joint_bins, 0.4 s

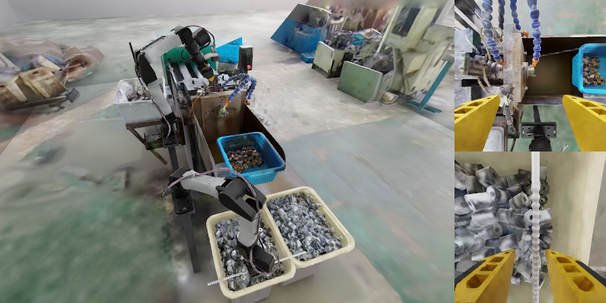R joints -54 161 72 7 -13 -51, 251 -503 478, 27 3 -96, -3 -100 -4, 43. L joints 13 76 97 -84 7 12, 271 273 1059, 48 -1 -88, 0 -100 1, 93. Camera 0 -864 1490, 24 73 -64, 95 -31 0

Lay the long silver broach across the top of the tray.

127 133 132 131 127 131 81 128 128 128 128 128 128 254
